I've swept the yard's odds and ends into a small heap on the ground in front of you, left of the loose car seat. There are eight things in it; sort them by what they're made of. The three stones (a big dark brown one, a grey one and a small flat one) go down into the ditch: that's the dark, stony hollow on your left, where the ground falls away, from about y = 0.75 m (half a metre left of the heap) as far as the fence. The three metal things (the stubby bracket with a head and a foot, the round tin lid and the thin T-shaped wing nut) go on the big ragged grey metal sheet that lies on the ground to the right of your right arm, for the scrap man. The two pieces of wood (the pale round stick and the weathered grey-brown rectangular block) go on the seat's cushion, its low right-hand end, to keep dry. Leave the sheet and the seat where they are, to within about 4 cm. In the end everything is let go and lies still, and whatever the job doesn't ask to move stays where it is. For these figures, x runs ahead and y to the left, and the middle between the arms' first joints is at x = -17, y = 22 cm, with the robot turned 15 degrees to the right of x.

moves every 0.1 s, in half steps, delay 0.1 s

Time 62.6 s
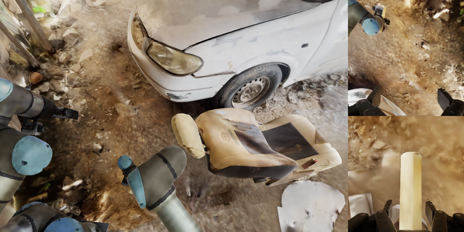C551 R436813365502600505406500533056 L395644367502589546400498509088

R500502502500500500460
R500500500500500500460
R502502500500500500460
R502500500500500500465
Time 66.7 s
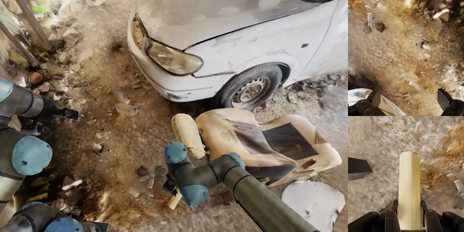C551 R511714317509599491421513560034 L395644367502589546400498509088

R597410525484520493490
R596412531485518491490
R596412533485518491490
R594412533485518491490
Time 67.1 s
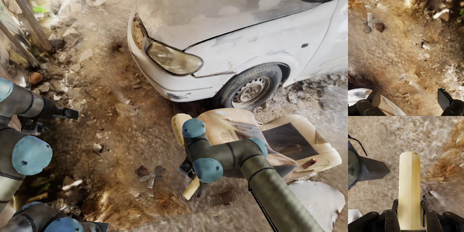C551 R529698322513597480430523567034 L395644367502589546400498509088

R596412533483520491490
R559446521490512495490
R526478509496504498490
hold
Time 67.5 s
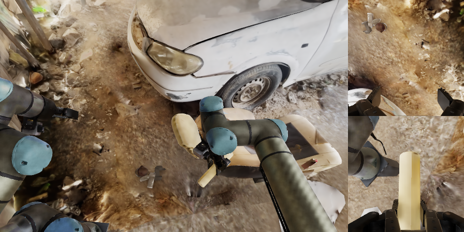C551 R543685327515594471438532572034 L395644367502589546400498509088

hold
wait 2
R502498508
R508496530
R519494565500504502490
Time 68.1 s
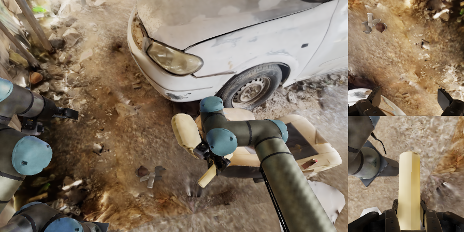C551 R543685328515594471437532571034 L395644367502589546400498509088

R535492602502506504490
R553496635504508506490
R573502662504506506490
R596514683504508506490
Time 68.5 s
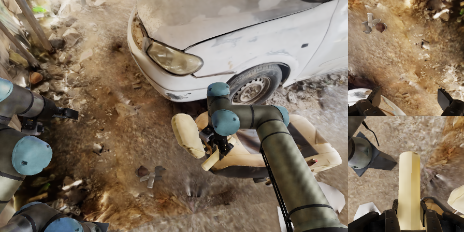C551 R550684347511595472439529574034 L395644367502589546400498509088

R625526700504508506490
R653544708506510506490
R685564709506510506490
R715588699508510506490
